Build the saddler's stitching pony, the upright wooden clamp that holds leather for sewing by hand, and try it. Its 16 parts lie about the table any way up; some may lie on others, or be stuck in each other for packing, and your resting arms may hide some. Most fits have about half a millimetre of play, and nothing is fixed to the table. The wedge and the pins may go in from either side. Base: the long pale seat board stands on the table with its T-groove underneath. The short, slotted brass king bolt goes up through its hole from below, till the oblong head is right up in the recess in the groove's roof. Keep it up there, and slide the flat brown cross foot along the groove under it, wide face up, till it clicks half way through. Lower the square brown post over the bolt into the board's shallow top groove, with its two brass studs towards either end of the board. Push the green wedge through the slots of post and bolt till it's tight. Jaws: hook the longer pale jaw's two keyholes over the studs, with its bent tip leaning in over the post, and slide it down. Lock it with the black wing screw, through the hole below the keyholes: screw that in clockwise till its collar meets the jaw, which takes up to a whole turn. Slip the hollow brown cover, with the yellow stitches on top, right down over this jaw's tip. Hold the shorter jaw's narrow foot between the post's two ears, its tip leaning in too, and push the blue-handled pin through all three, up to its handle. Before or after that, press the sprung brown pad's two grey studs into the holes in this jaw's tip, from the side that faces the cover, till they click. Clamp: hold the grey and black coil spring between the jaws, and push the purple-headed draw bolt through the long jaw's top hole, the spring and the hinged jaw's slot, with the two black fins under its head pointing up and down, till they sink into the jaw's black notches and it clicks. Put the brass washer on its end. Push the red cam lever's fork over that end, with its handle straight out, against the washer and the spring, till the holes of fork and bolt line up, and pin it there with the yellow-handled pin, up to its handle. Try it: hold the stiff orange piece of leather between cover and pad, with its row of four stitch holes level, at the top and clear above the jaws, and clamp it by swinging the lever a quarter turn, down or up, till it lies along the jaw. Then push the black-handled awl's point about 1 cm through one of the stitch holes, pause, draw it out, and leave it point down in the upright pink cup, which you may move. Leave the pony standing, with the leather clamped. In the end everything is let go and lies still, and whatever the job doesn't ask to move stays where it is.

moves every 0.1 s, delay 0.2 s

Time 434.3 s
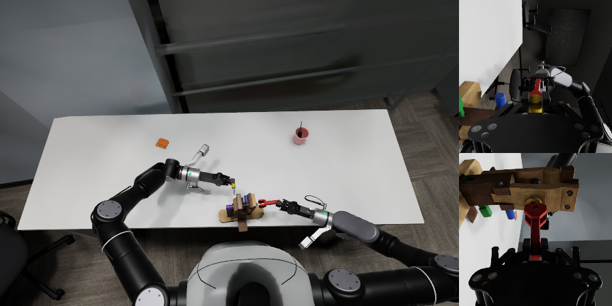C565 R541749309405506531504600493012e640688245 L501748330599509486490599496015e406695282

R496499500
R495499500
R495499500
R495499500
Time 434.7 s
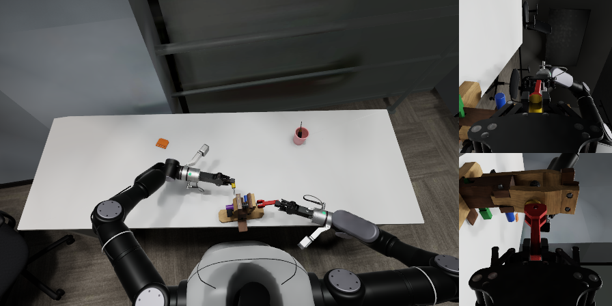C565 R539749309405506531504600493012e640688245 L501748330599509486490599496015e406695282

R495499500
R495499500
R497499500
hold
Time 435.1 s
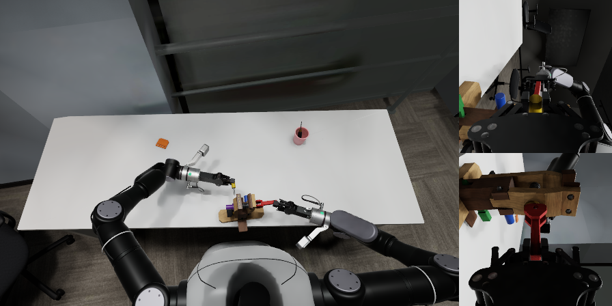C565 R538749309405506531504600493012e640688246 L501748330599509486490599496015e406695282

hold
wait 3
R499501500502501501490
R499502499504501502490
R499504497504500502490
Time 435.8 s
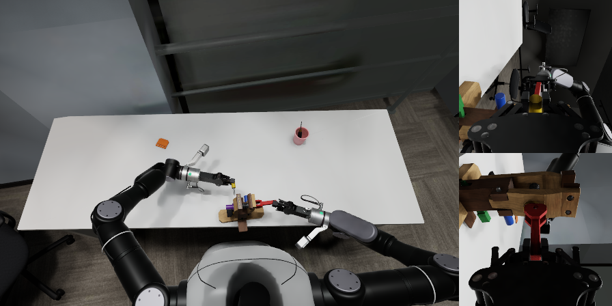C565 R537748309405504532503600496012e639689246 L501748330599509486490599496015e406695282

R500505498504500502490
R499504499
R499504498
R498502498
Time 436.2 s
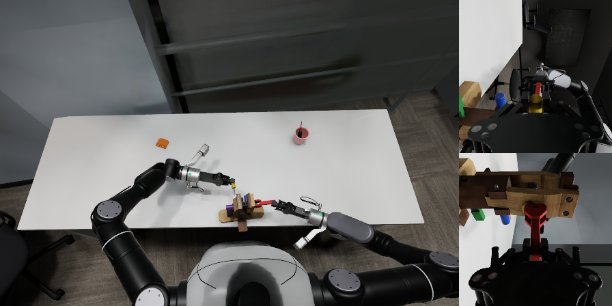C565 R537749309405500532500600500012e639691247 L501748330599509486490599496015e406695282

R498502498
R497502498
R498502498
R498502498
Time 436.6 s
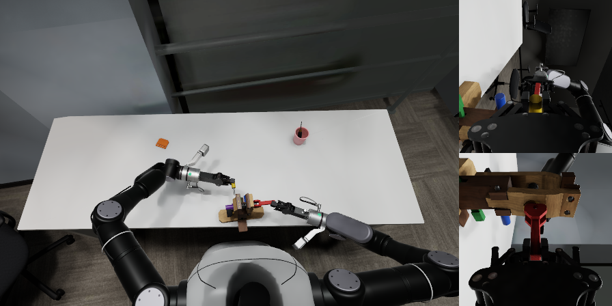C565 R536749309405500532500600501012e639691248 L501748330599509486490599496015e406695282

R499502498
R499502498
R500502498
R500501498
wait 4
R499500500499499499490 L488491502
L476483503
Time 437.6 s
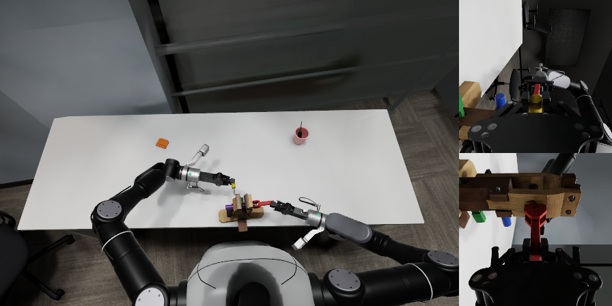C565 R536750308405501532501600500012e639691248 L501747330599509485490599496015e405694281

R498498500 L474482505
R498498500 L501492502502500500490
L526500499
L530501496501501498490
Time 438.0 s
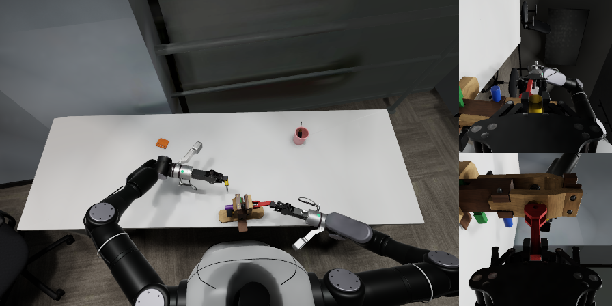C565 R535750308405501531501600499012e639691248 L495743331599509486490599497015e404692281

L529506495
L530511496
L531511494
L525510495
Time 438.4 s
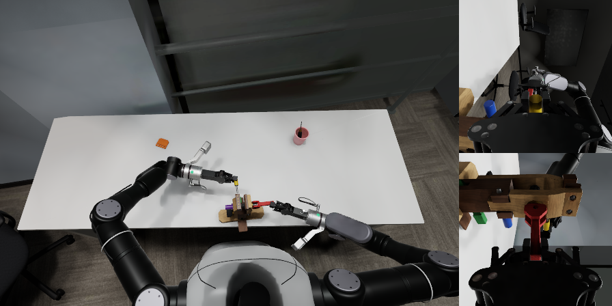C565 R535749308405501531501600499012e639691248 L509746330599508486491600498015e408694284

L520509496
L516507498
L513505499e504514500
L510504500e502515498
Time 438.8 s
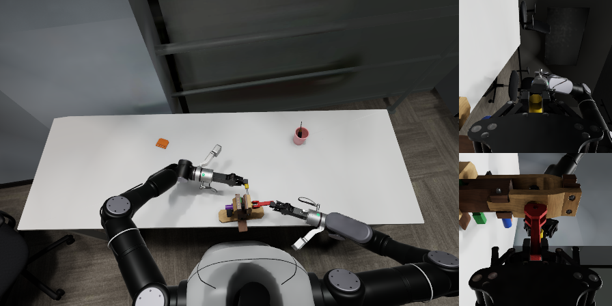C565 R535749308405501531501600499012e639691248 L517749329599508485491600498015e412698286

L505502500
L502502498
L503501495
L503501493
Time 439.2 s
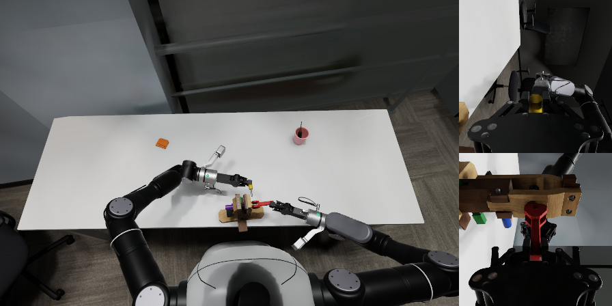C565 R535749308405501531501600499012e639691248 L519750329599508486492600498015e412700286

L503501493
L503502494e496509495
L501501496e497509495
hold
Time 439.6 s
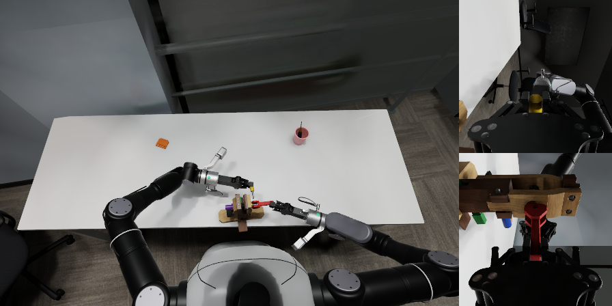C565 R535749308405501531501600499012e639691248 L520750326599509485491600499015e412701285

hold
hold
hold
hold
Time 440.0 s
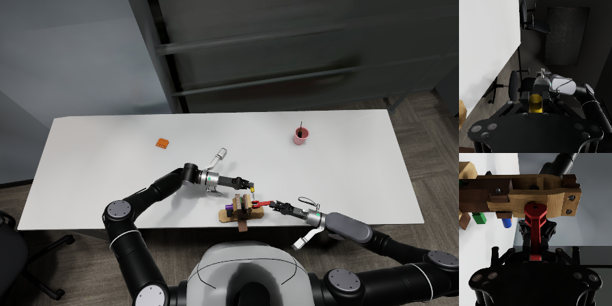C565 R535749308405501531501600499012e639691248 L520750326599508486492600498015e411702284

hold
L500500499
L500500498500500501490
L500500498499500502490
L499499498
L499499497e495504495
L500500497e495506494
L501499496
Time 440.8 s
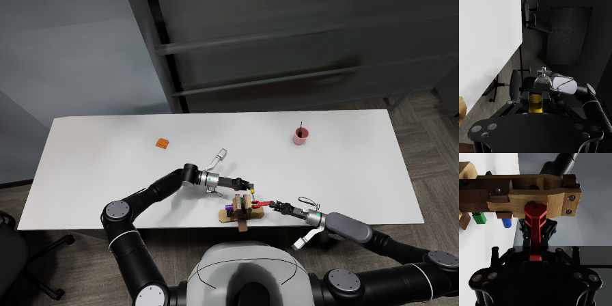C565 R535749308405501531501600499012e639691248 L520750325598510485490599497015e410702283

L501500496
L500500496
L500500496
L500500496
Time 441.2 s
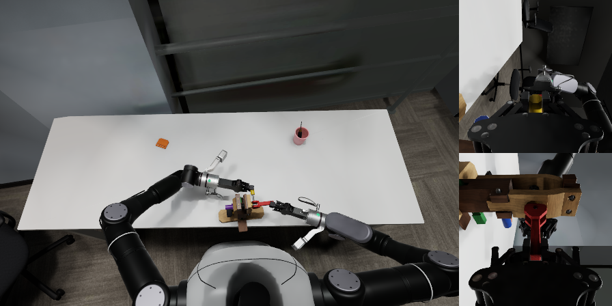C565 R535749308405501531501600499012e639691248 L520750323598509485490599497015e409704282

L501500496e495507494
L501501496e495508493
L500500494
L501500493
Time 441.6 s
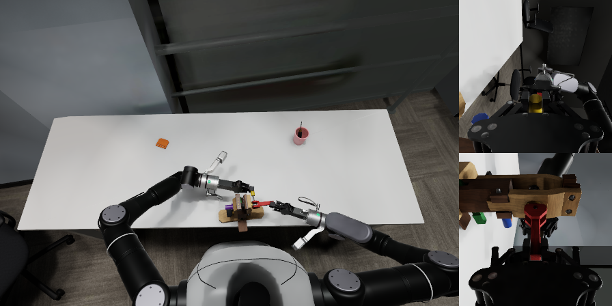C565 R535749308405501531501600499012e639691248 L520750322599510486490599498015e408705281

L501501492
L501501494
L500501495
L500501495
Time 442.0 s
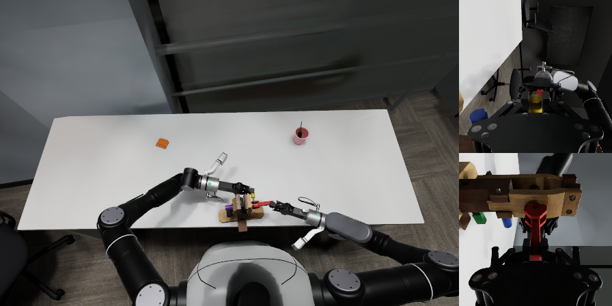C565 R535749308405501531501600499012e639691248 L521750320598509486490599498015e406706279

L501500495e496507494
L501500495e496508493
L501500494
L500500494
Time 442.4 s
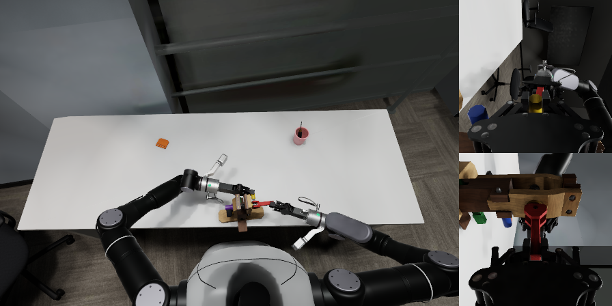C565 R535749308405501531501600499012e639691248 L521750318598510486490599497015e405707278

L500500495
L500500496
L501501495
L501501495
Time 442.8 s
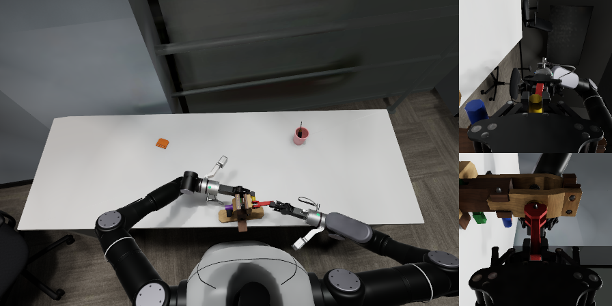C565 R535749308405501531501600499012e639691248 L521750317599510486490599498015e404708277

L501501494e497506494
L501501494e498506495
L501501495
L500500500500500500490
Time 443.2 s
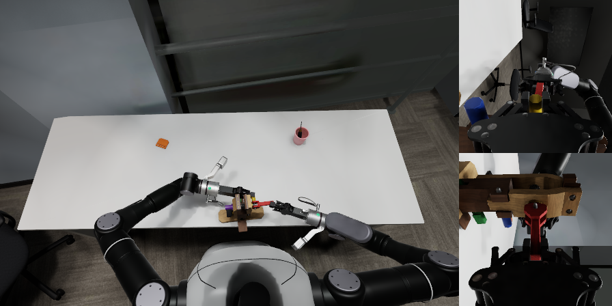C565 R535749308405501531501600499012e639691248 L521750316599509487490599498015e404708276

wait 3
R500500500500500499516 L500500499500500500517
R500500500500500499516 L500500500500500500517
R500500500500500499514 L500500500500500500514
hold
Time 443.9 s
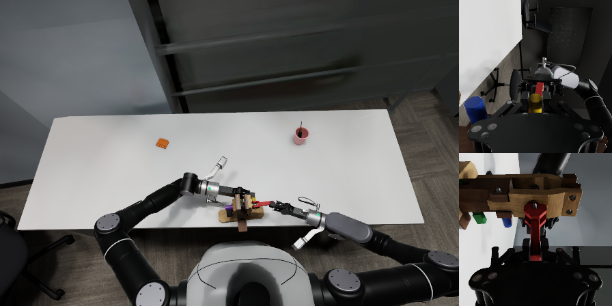C565 R535749308405502531502600499024e639691248 L521750316599509487490599498027e404709275

hold
hold
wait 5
R514500495 L486499502
R529500490 L471498504
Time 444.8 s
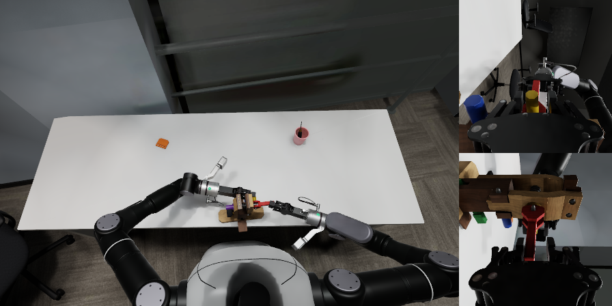C565 R536749308405502531502600500027e639689246 L520750316599509486490600498030e403708274

R529502490 L470499506
R520503500495505504500 L474500510505497504500
R515502508491509508500 L474502512509495507500
R511504513489511509500 L472502516512493509536
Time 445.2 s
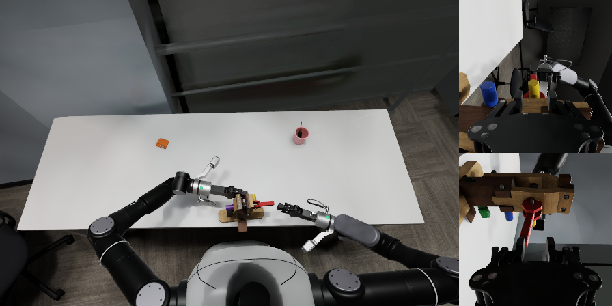C565 R545748307406500534500600498027e640687244 L511750317598512487488599500030e399706271

R509504515489511510500 L472504517514492510536
R507504517490511510500 L471505519513492509525
R507505519490510509500 L469506519512493509507
R505504514493507506500 L476505515509495507500
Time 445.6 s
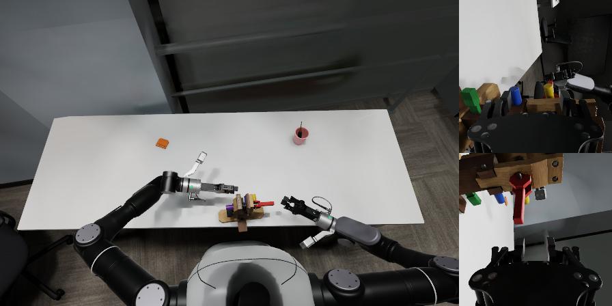C565 R549749314413494549484597484027e640689245 L499752324596527501473595515064e393702265

R506504514494506505500 L477504516508496505500e493501488
R507504518492507507500 L474507518509496506500e494502488
R506504519492507507500 L470509520509494507500
R506503520493507506500 L470508520509494506500
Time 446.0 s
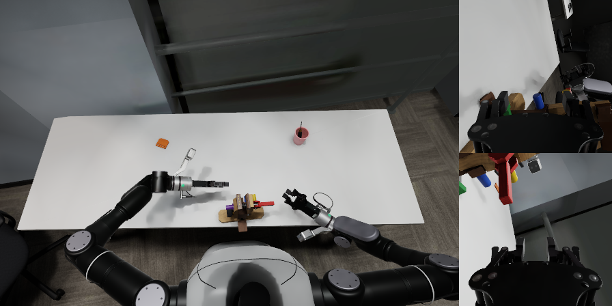C565 R552750323421492561471592475027e639691247 L487756332592537513461588527065e390700260

R507503521493508506500 L470509520508495506500
R508502522494508507500 L469509521508495506500
R504502514496504504500 L480505514506496504500
R504502515496504504500 L480505513505496504500
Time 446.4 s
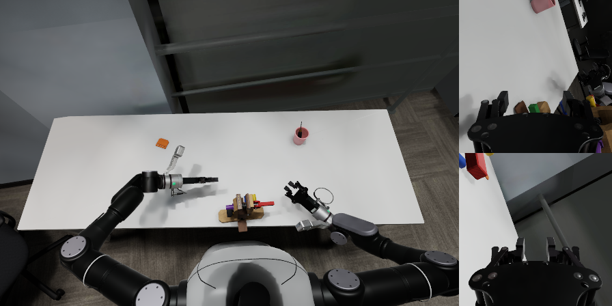C565 R555751331429492570460587470027e638694249 L476759339587542524452581533065e388700257

R508502521494507506500 L475507516507496505500
R508502525493507506500 L468509521508495506500
R504501515496504504500 L479506513505497504500
R505501516497504504500 L480506513505497504500
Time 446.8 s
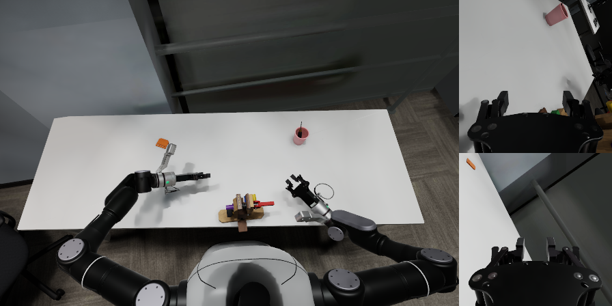C565 R558752339435494576452581466027e638695250 L467762345583546532445575537065e387699255

R508503522494507506500 L475508517506497505500
R509502527493508506500 L468510520507495506500
R504501517497504504500 L480507512505497504500
R505501517497504504500 L481507511504497504500
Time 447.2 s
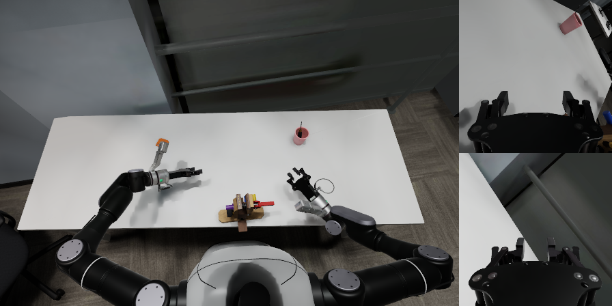C565 R560752347443495582443574465027e637697252 L457765352578548539438567541065e387699255

R508503523494507506500 L475509516506496505500
R509502527493508506500e497509503 L470511520508496506500e501508499
R505501517496504503500e498508501 L481508511504498503500e501507499
R506502517496505504500 L482507512504497503500
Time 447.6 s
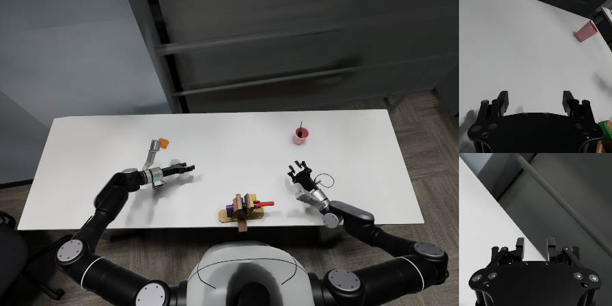C565 R563753357451498587435567464027e636700255 L447768358572550548431558544065e387700255

R508504522494507506500 L476508517507496505500
R508502527494508506500 L470510520508495506500
R506501518496505503500 L482508511505497504500
R505501517496504504500 L482508511505497504500
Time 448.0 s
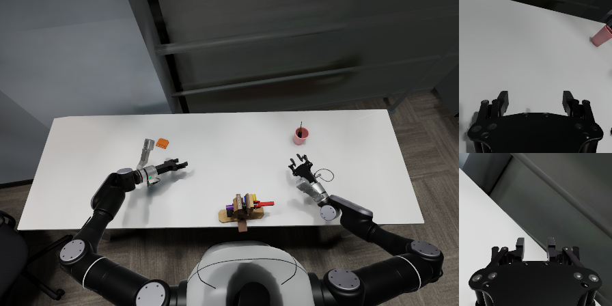C565 R566754364459502591427559466027e635702256 L438770364567550555426550545065e388702255

R508503522494507506500 L476509516507496505500
R509502527494508506500 L469511519508495506500
R505500517497504504500 L482508511504497504500
R506500518496505504500 L482508511505497505500
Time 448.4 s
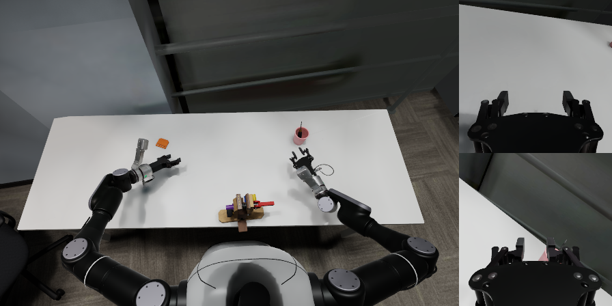C565 R569755373466507594420551468027e633704259 L428773370560548564420540545065e389703256

R508503524493508506500 L476509516508496507500
R507501526494508506500 L473511516508495507500
R509501527493508507500 L474510517510494507500
R511502530491510508500 L472510519511494509500
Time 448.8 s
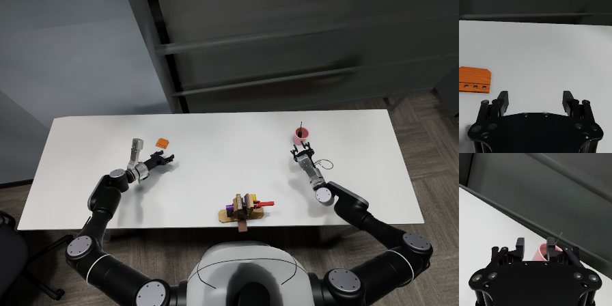C565 R572756381475512596414542472027e631706263 L419775376552546572415528544065e390705258

R507499522494507506500 L480509512507496506500
R506499522494508507500 L483507511508495506500e505512500
R510504526491511509500 L481506514512493509500e506515500
R509500529490512510500 L485511516511494508500
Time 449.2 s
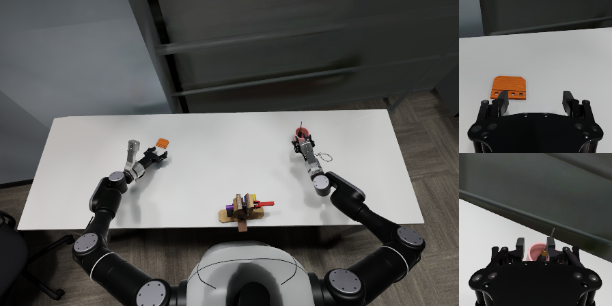C565 R576758391485522596407530478027e627708268 L409778382542541581409513540065e393709261

R509499525491512509500 L492515515507496505500
R506498516495507505500e491509508 L498511510503498502500
R504500513494507505500e490509508 L500505504
R506504512492509507500
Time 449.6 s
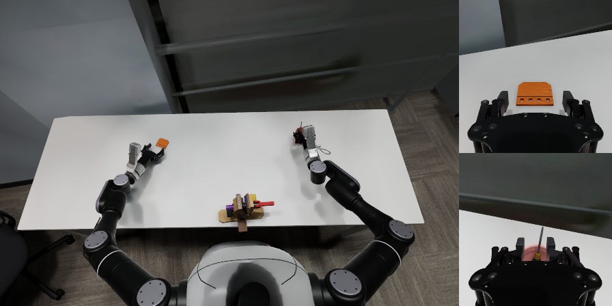C565 R578757400495533594402516489027e623710273 L405782388533535588406501535065e397714263

R503500512494508506500
R504501510497505504500
R502504508498503502500
R502506507
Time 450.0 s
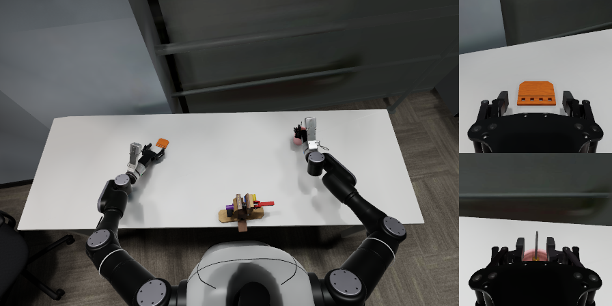C565 R580759404501541591400508498027e619712276 L405782388533534588406500535065e398715264

R501504506498502501500
R502505506498502502500
R502504507
R502504505499501501500
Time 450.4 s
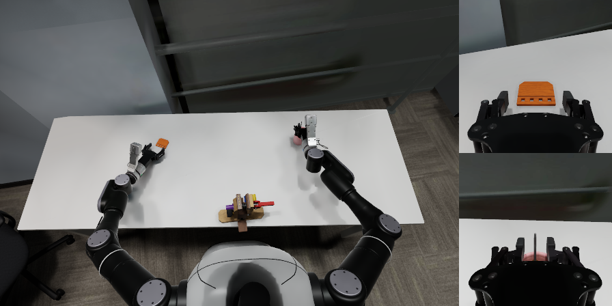C565 R580760407503543590400506501027e617713278 L405782388533534588406500535065e398715264

R501501502
hold
hold
hold
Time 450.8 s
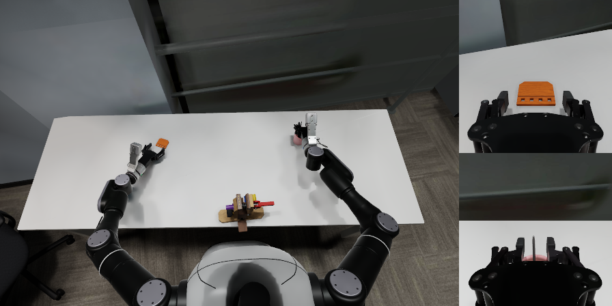C565 R581761408503544590400505501027e616713279 L405782388533534588406500535065e398715264

L501502502
L501504504
L502505505
L501506505
L501506505
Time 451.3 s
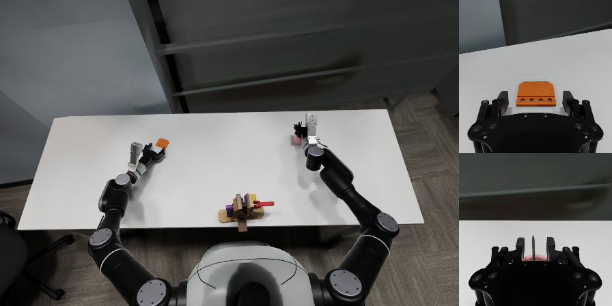C565 R581761408503544590400505501027e616713279 L405783389533534588406500535065e400716266

L502506505
L502505505
L502505505
L501503504
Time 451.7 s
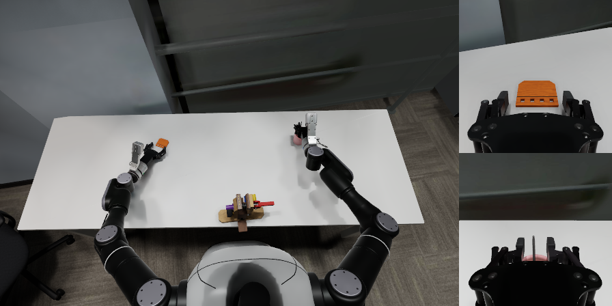C565 R581761408503544590400505501027e616713279 L406785391533534588406500535065e403718268

L502503504
L502504505
L502504506
L501503504
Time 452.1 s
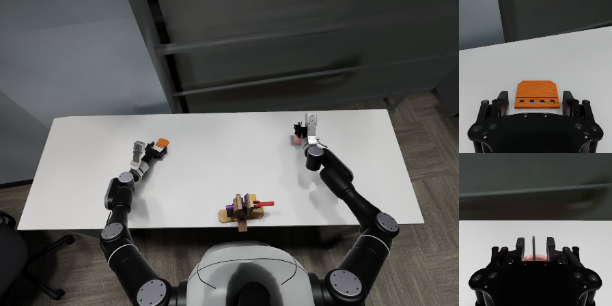C565 R581761408503544590400505501027e616713279 L406787393533534588406500535065e406720271

L500502501
L500502500
L500503500
L500502500
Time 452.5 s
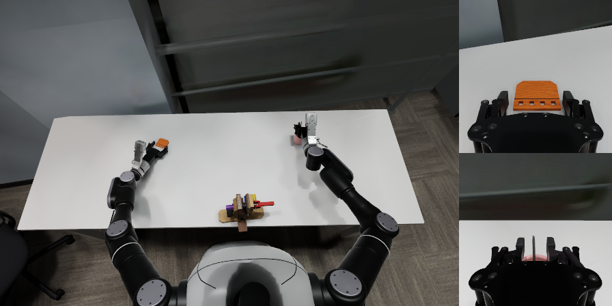C565 R581761408503544590400505501027e616713279 L407788394533534588406500535065e408721272

L500502500
L500503500
L500504500
L500504499
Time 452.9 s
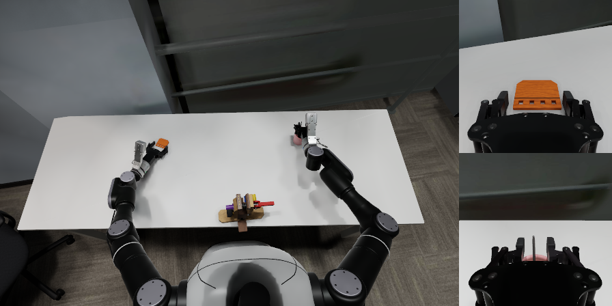C565 R581761408503544590400505501027e616713279 L407788394533534588406500535065e409721273

L500500500
hold
hold
hold
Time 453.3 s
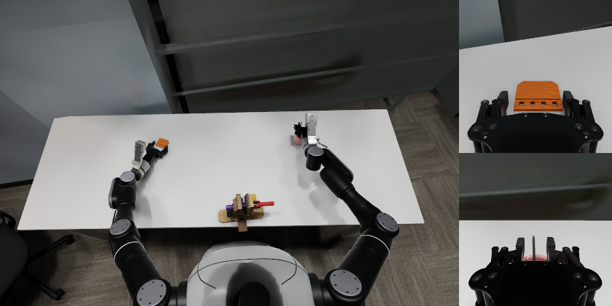C565 R581761408503544590400505501027e616713279 L407788394533534588406501535065e410721273

R501505505
R502509508 L499500498
R502509508500501500500 L499500498
R502508507
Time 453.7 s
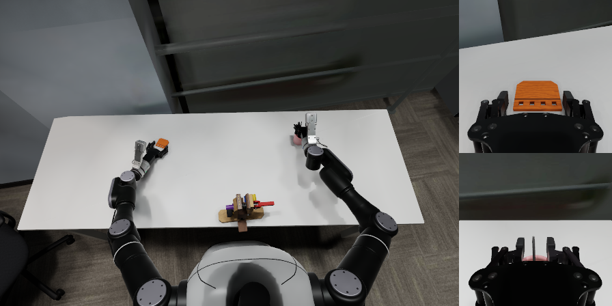C565 R581763410504544590400505502027e614714281 L406788394533534588406500535065e409721273

R500507506
R501506505
R501506505
R501505505
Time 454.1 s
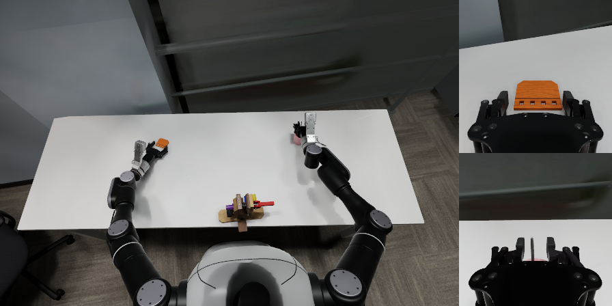C565 R581766412504544590400504503027e612715282 L406788394533534588406500535065e409721273

R500506505
R500504503
R500502501501500500473 L500500500501499500460
R500500500501500500473 L500500500501500500460
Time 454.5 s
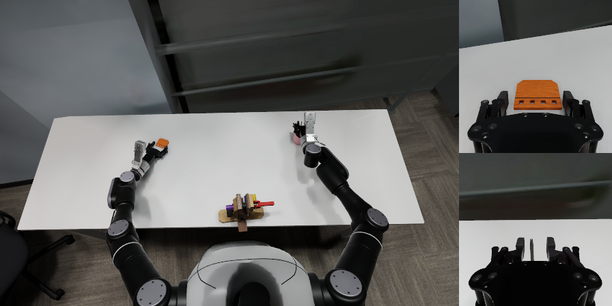C565 R582768414504544590400504503027e610716283 L406788394533534588406500535065e409721272

R500501500500499499484 L501500499500500500460
L500500500500499500460
L500500500500500500460
hold
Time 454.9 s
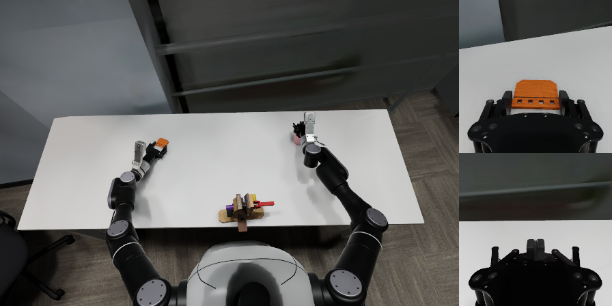C565 R581767414504544590400505502003e610716283 L406788394532534588406500534056e408721272

hold
hold
hold
hold
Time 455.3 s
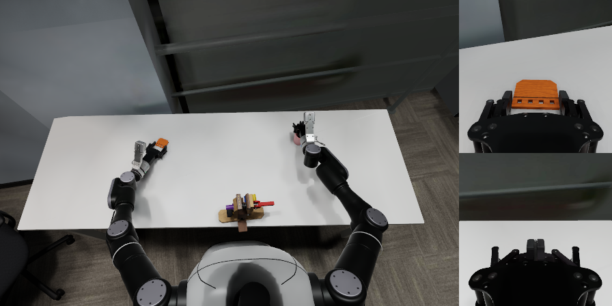C565 R581767414504543590400505502003e611715283 L406788394532534588406500534056e406719271

hold
R500483499 L502481498
R500465499 L503462497
R498445501 L504454496505505505490
R497438502501501501497 L506461494509510510490
R495442498499499501497 L509468492511512512490
